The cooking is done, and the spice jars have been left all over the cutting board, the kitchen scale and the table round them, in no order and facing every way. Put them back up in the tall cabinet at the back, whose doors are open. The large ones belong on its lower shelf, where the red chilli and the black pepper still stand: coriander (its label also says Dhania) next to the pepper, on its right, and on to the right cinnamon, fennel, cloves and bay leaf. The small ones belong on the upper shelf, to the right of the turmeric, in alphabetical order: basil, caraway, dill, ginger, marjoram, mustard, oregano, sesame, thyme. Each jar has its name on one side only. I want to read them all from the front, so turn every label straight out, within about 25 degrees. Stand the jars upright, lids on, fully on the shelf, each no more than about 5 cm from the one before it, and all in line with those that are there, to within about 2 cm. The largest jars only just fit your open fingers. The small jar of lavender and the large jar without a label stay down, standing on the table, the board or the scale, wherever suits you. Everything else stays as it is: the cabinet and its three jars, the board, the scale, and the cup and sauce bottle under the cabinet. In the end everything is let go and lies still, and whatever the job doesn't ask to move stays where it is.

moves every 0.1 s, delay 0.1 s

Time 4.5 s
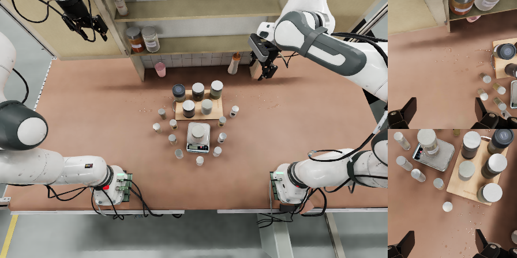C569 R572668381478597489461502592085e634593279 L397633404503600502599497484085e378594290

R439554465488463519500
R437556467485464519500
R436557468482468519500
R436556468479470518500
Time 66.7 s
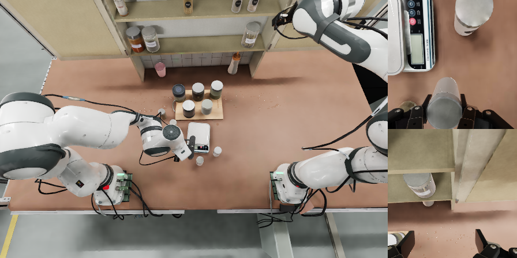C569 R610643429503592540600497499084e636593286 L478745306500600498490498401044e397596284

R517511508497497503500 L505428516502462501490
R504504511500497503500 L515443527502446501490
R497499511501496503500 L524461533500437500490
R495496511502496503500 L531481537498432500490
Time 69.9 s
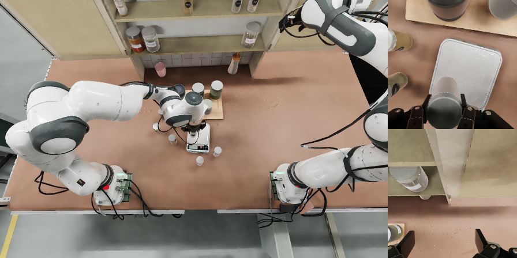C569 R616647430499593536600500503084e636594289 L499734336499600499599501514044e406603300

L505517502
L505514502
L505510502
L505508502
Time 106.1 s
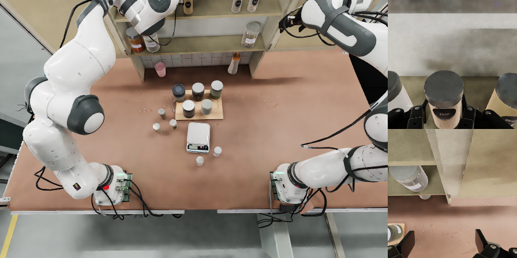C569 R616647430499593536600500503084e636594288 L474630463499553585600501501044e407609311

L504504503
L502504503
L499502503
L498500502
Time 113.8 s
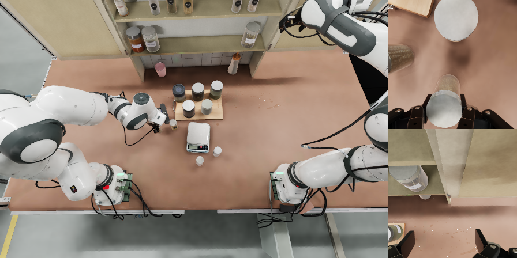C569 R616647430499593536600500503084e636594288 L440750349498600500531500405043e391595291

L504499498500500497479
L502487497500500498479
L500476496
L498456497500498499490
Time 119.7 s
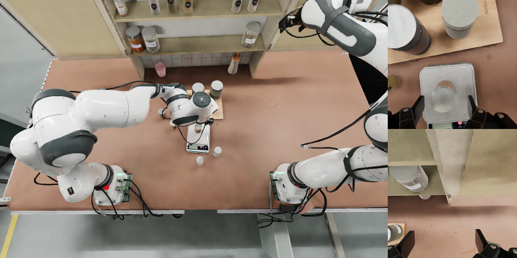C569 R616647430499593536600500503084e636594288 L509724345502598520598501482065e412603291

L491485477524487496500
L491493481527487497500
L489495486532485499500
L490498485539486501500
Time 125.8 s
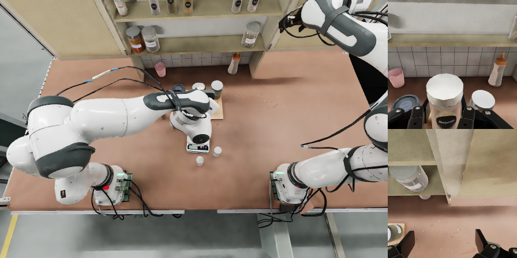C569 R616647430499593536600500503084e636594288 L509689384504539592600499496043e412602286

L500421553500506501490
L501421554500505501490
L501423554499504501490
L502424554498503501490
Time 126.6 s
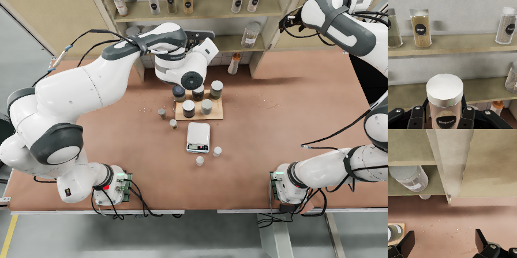C569 R616647430499593536600500503084e636594288 L508643419511539592599500488043e405600293

L513445555
L514461543
L514472532
L513484518
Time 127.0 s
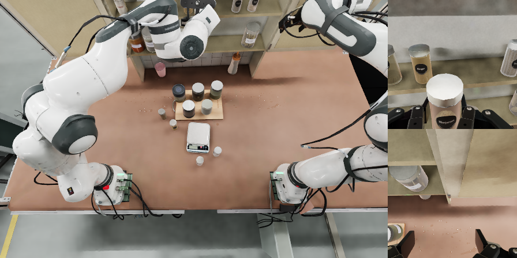C569 R616647430499593536600500503084e636594288 L508628434511538592599501488043e410604299

L511491508
L508495502
L506496499
L504496498
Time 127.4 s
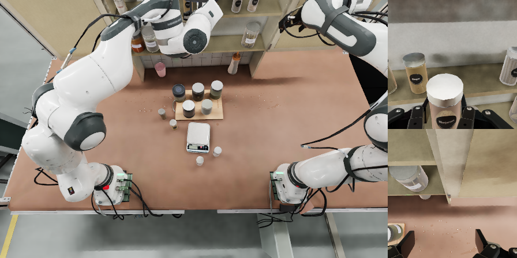C569 R616647430499593536600500503084e636594288 L511626437511538592599501488043e413607302

L502496499e496500505
L500498500e496500504
hold
L497500500
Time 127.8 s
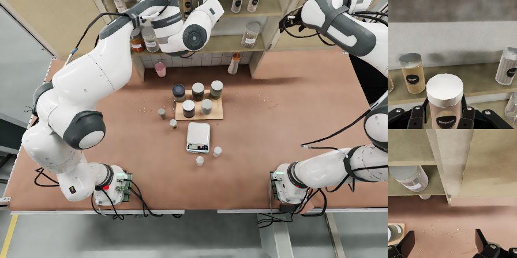C569 R616647430499593536600500503084e636594288 L512625437513540591599500486043e413607303

L498500499
L500500498
L500499498
hold
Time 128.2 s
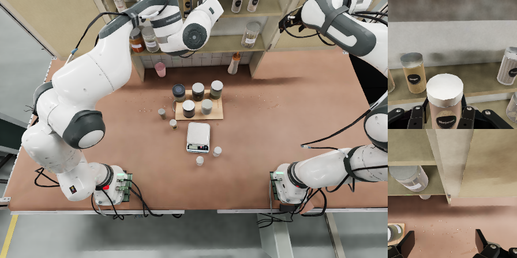C569 R616647430499593536600500503084e636594288 L512625437512540591599500487043e412607303

hold
L499498500
hold
hold
hold
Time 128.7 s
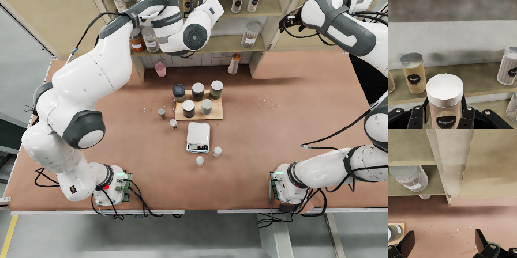C569 R616647430499593536600500503084e636594288 L512625437512540591599501487043e412607303

hold
hold
R496503497 L502499507
R491506494 L505499515
R476515485 L508500531
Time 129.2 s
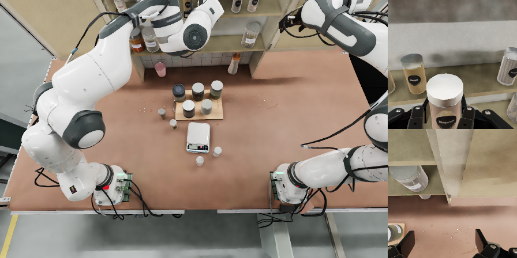C569 R616647430499593536600500503084e636594288 L511624438511539591599501487043e413608304

R463524475 L511503545
R448534464 L513507555
R440540455 L515510560
R439542448503502498500 L515510557
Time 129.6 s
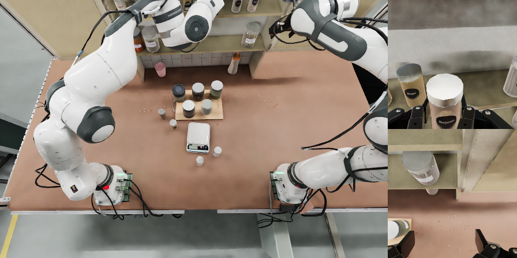C569 R604654426497594533600502504084e635594287 L512623448510539592599502488043e417614310

R440542444504502498500 L514509553
R442541444506502498500 L513509542
R444540445508501499500 L512508533
R445540446509500499500 L510509522500502497490
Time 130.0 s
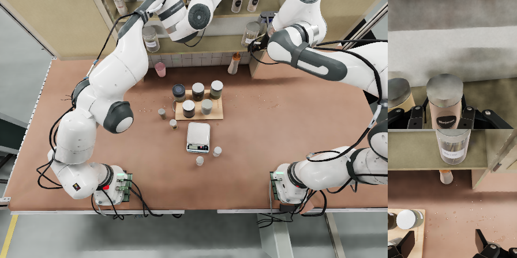C569 R582667413498594534600501504084e634593282 L513626462509540591599502489043e423629322

R445540446510499499500 L508510514500502497490
R444540446511498499500 L506510506500502498490e501510506
R444540447511497500500 L503509501499502498490
R443539448512496500481 L503505499499502498490
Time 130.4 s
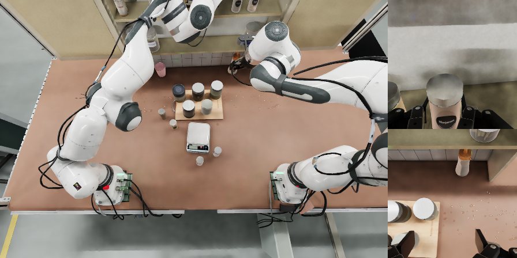C569 R561679399497592540600500506084e632593279 L514629466509538592599502490043e426639327

R443539449512495501481 L503504499499502498490
R441540451512495501481 L502504499499502498490
R439543452511494502495 L502504499499502498490
R436545453511493503500 L502504499499502498490
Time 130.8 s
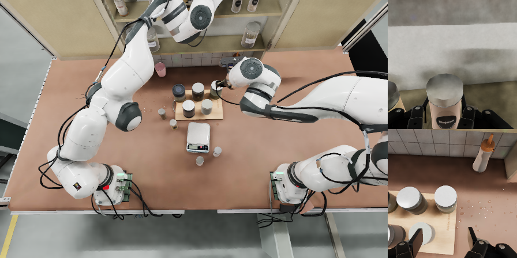C569 R543690384496587549599499510065e628593278 L514629466509538592599502489043e426639327

R434546454510493503500 L502504499499502498490
R433546453510492503500 L500504499
R431545454510491504500 L498506500
R428543455511491505500 L498507500
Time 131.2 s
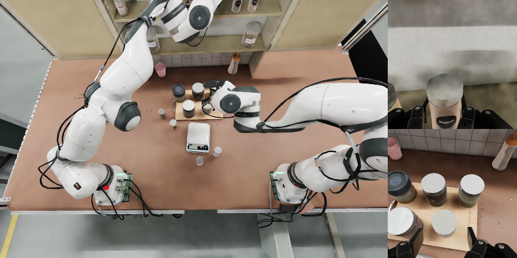C569 R524703371491581558599498517064e621595284 L515628466511538592599500488043e426638327

R427544456511491504500 L499507500
R426544456511491504500 L500505500
R424545455512490505500 L501502500
R424546456512489506500
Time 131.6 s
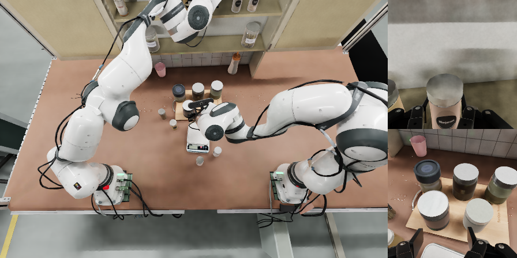C569 R504716358484573566597498525064e609601293 L515630466512539591599500487043e425636326

R424547456513489506500
R430545460512489506500
R436542465512490507500
R451533476510492506500
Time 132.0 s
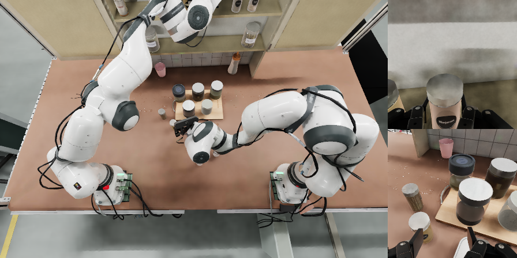C569 R483729347474563574594498534064e593612299 L515630466512539591599500487043e425636326

R465525485508493506500
R479513492505495504500
R488504494503496504500
R493498494502497503500
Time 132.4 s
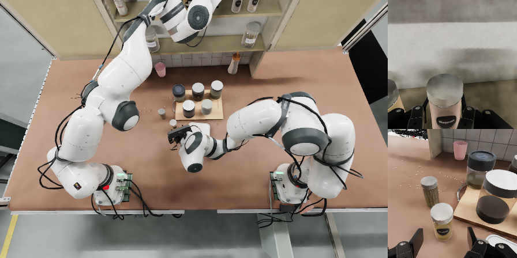C569 R474737343470557577593498538064e583621300 L515630466512539591599500487043e425636326

R496497492501496503500
R497498491501496503500
R498499490501496503500
R499500490500497502500
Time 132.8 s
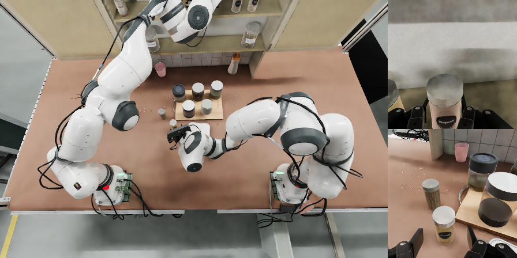C569 R472736344468555577592499539064e583621301 L515630466512539591599500487043e425636326

R502502491
R504501494
R504500498
R503498501
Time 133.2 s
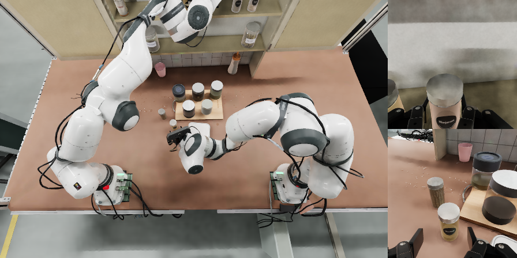C569 R472737342466555576591500540064e583621300 L515630466512539591599500487043e425636326

R502496501
R502495501
R502496500
R502498500
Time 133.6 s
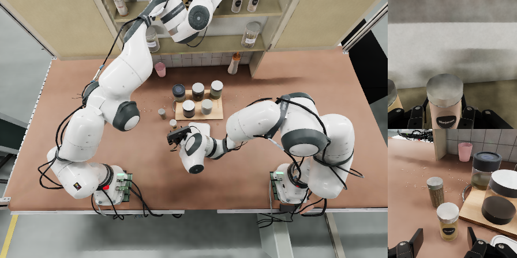C569 R472737342466555576591500541064e583621300 L515630466512539591599500488043e425637326

hold
hold
hold
hold
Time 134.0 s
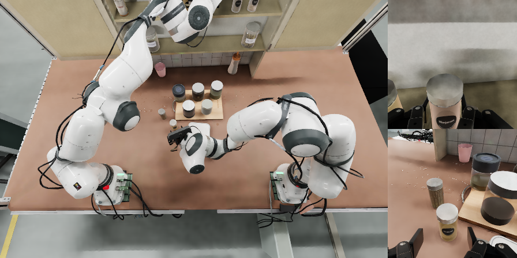C569 R473736342466555576591500541064e583620300 L515630466512539591599500488043e425637326

hold
R496507505 L498502499499500500522
R493512509 L497502497499500500522
R487523518 L494502494499500500522
R481534525 L492501491499500500515
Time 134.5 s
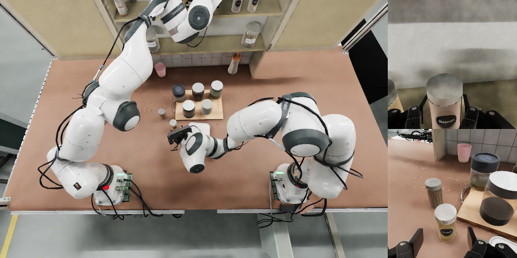C569 R473737343466555577591500541064e583621300 L515630466511539591599500488056e425636326

R475543530 L492499488
R471548532 L491496484
R472545529 L491494480
R474539525 L491494477
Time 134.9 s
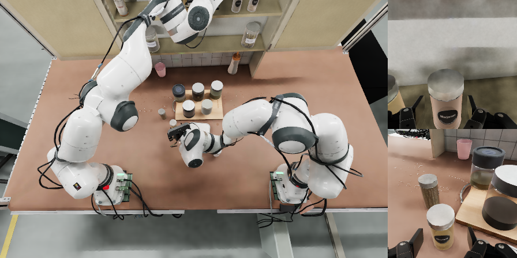C569 R471746351466555577591499541064e579627304 L514631465511540591599501487065e424633324

R477530519 L491493466
R480522515 L490493457
R484515510500500500460 L488494450499500500500
R487510506501499500460 L485495447
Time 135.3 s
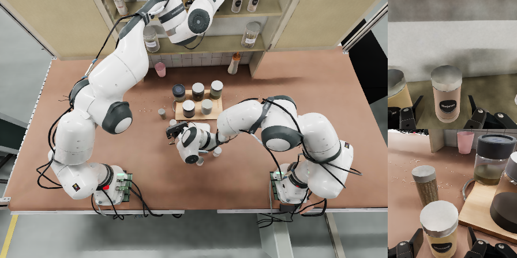C569 R467753356466555576592500540064e576635307 L514629458511540591599500488065e422625319

R489507504501499500460 L472501453492501501500
R490506503501499500473 L459506459486501501500
R491506503501499500479 L439513462480500502500
R491506503501499500479 L427517460476501502500
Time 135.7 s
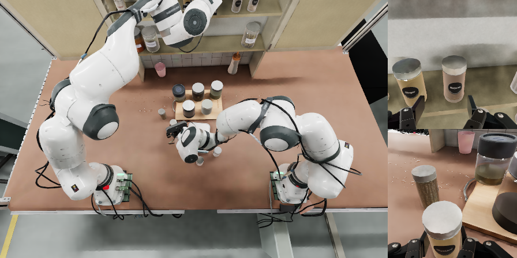C569 R466754357466555576592500540043e575636307 L508628449510546588599501489065e416614311

R494497501500500499479 L418519455475503502520
R499487498 L413520449475504502520
R506469496 L411521445476506503519
R511450494 L411521442477507503507
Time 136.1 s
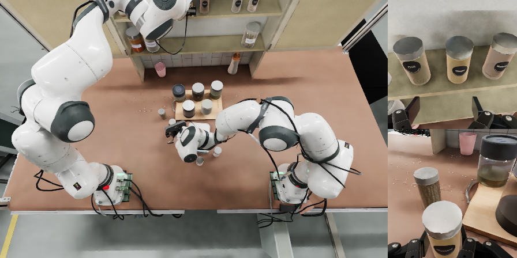C569 R465753358465554577591501541043e575636307 L485632443508567574599500489081e403604304

R517429501 L412522442478509503500
R524415507 L413522444478509503500
R534410517 L413521447479510504500
R540412524499501497490 L413520450480510504500
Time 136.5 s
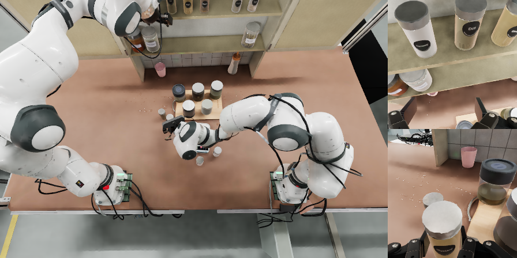C569 R463736360464553577591502541043e580628306 L458638432510584554598500481084e389596295

R548418528499501497490 L414520453481511504500
R553424529499501497490 L415520454482511505500
R556428530498503497490 L423518458484509504500
R557430531498505497490 L431516461486508504500
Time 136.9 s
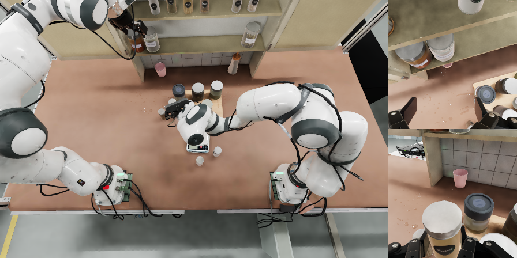C569 R471711371464553577591502542043e593614304 L431643423510594534596500471084e380594289

R557432532499506497490 L450512468491505502500
R556433533499507497490 L466509474496503501500
R557436534499508498490 L483506480
R557437536498509498490 L493505483
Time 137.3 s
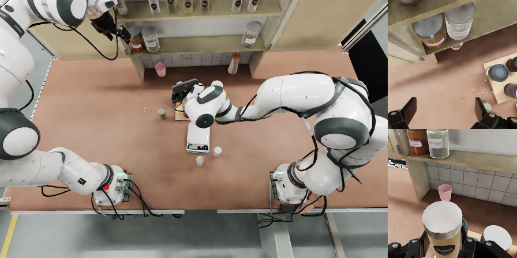C569 R484690384468553579593501537043e605605300 L415646417508597524594500466084e376593286

R557438537498510498490 L497503485
R556439538498510498490 L498502487
R555440538499510499490 L498501488
R553440539499510499490 L498501488
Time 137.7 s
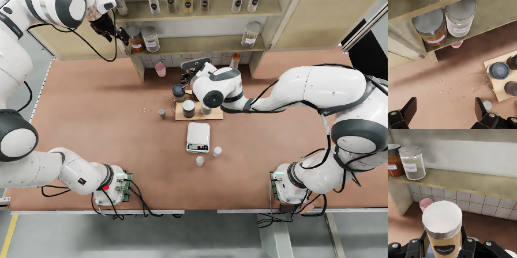C569 R498672398477554581596500528043e613600296 L414647416509597523594500466084e376593285

R551440542499511500490 L498501489
R549439544498511500490 L499501492
R548440545498511500490 L499502496
R547440545498511499490 L499502500
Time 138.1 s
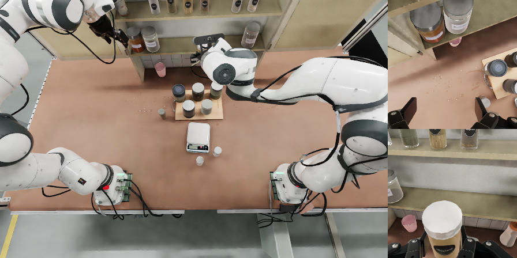C569 R513654413485553583598501518043e618598293 L414647413510597523594499465084e374593282

R546441545498511499490 L498502503
R545442545498511499490 L498501505
R538447541498510500490 L498500505
R532453537498508500490 L498500504
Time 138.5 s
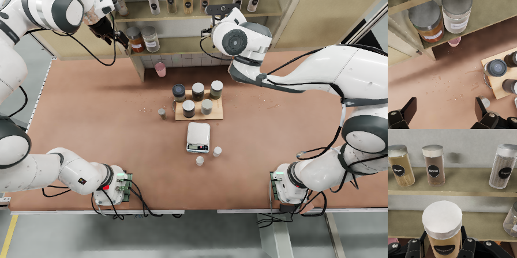C569 R527636428495553585600500506043e620598295 L414647412510597524594499465084e373592281

R520468528497505500490 L499500504
R511479520496503500490 L499500503
R503491511496501501490 L500500503
R500497505496500501490 L500500503
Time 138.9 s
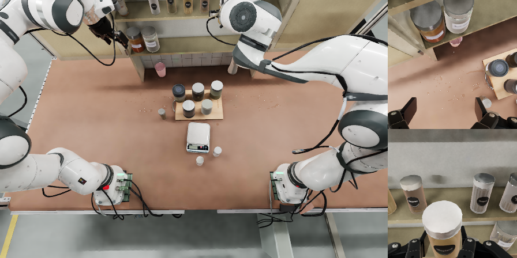C569 R535625437500552586600499501043e620598297 L414647412509597524594500465084e373592281

R499500500496500500490 L501500503
R500500499496500500490 L501500503
R500499498496500500490 L501499503
R500499497496500500490 L501499503
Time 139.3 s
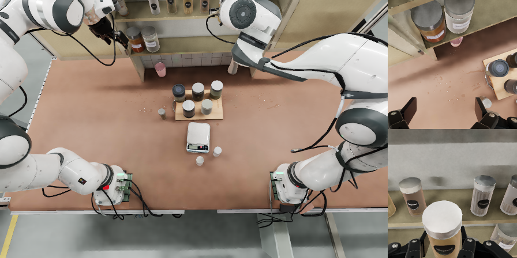C569 R535625438500552585600500500043e619599299 L414648412509597524594500465084e374592281

R500499498 L500498502
L500498501
R499501499
R498501499
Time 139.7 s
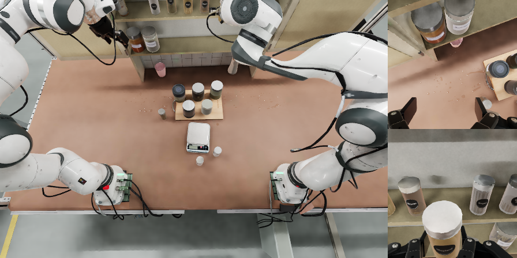C569 R535625438500555584600500500043e619599299 L414647413509597524594500465084e374592282

R498501499
hold
hold
hold
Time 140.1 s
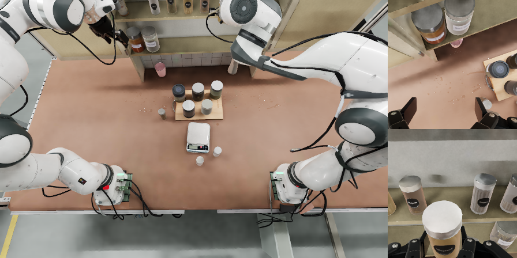C569 R535625437500555583600500501043e619599299 L414647413509597524594500466084e374592282

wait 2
R499500509
R497501519
R496502537
R496504552
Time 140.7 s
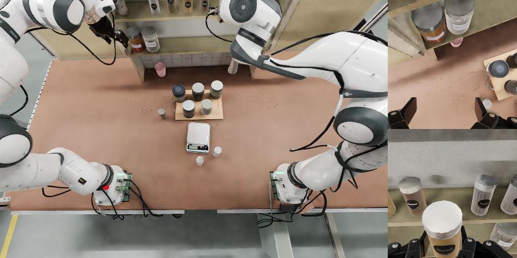C569 R534625439500555583600499500043e618600301 L414647413509597524594500466084e374592282

R497506562
R498507567
R497507560
R497506551
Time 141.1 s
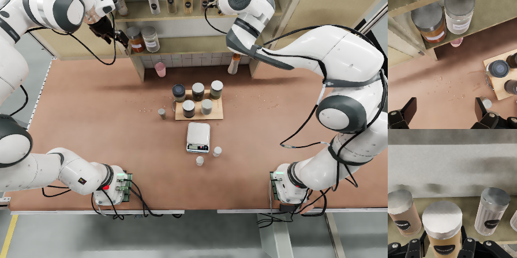C569 R535627455500556583600499500043e614607312 L414647413509597524594500466084e374592282

R497506535
R498505522
R500504509
R502503501
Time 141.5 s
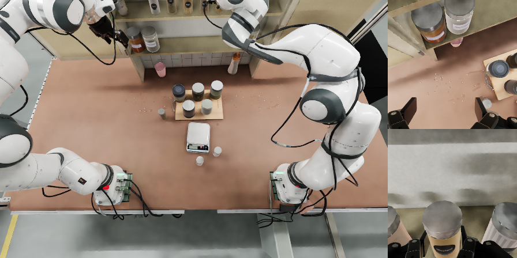C569 R535631465500556583600500500043e610615321 L414647413509597524594500466084e374592282

R502501499
R502500498
R502500498
R502500498
R502500498
R502500498
R502500498
R502500498
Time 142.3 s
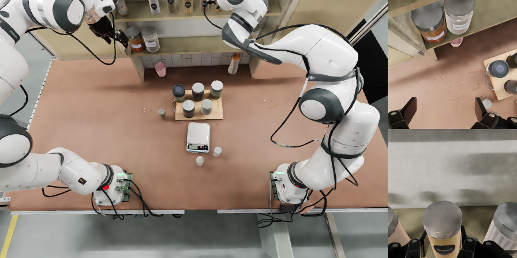C569 R534632466500556583600500501043e610615321 L414647413509597524594500466084e374592282

R502500496
R502500496
R501500497
R500500498
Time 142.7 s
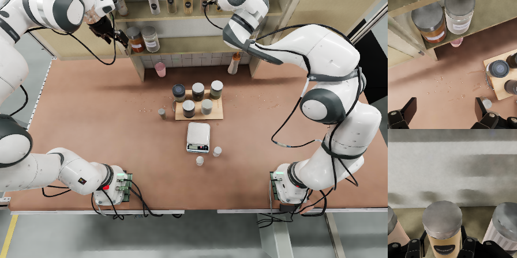C569 R535632466499555583600500501043e610614321 L414647413509597524594500466084e374592282

hold
hold
hold
hold
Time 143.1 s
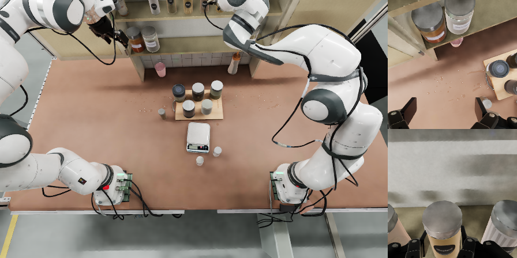C569 R535632465499555583600500501043e611614320 L414647413509597524594500466084e374592282

R501500499501500500522
R502501497501500500522
R504501494501500500522
R505500492501500500515
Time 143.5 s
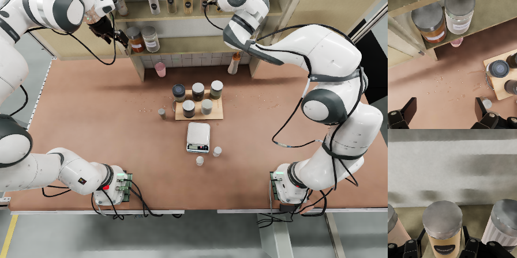C569 R535632465499555583600500500056e611613320 L414647413509597524594500466084e374592282

R506498487
R506497482
R505495468
R505494455
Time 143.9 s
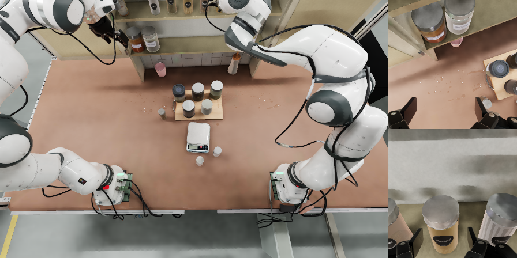C569 R536631461499555583600501500065e613610316 L414647413509597524594500466084e374592282

R502496439
R500499426
R496510419500496498500
R494520416500493498500
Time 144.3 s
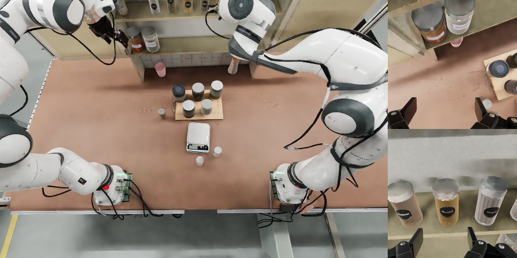C569 R534630445499555584600502500065e617602305 L414647413509597524594500466084e374592282

R494531415499490498500
R495538414498488498500
R495543414495487498500
R494544415493487497500
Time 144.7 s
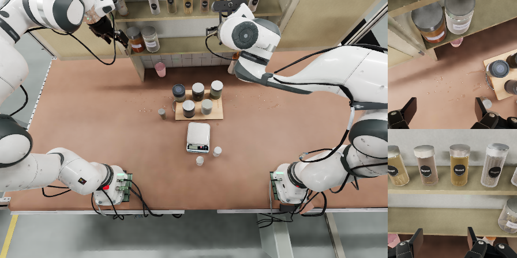C569 R530638421491557582600501510065e624595289 L414647413509597524594500466084e374592282

R492545416489487497500
R489546416487486497500
R487545418485485496500
R486545420485484495500
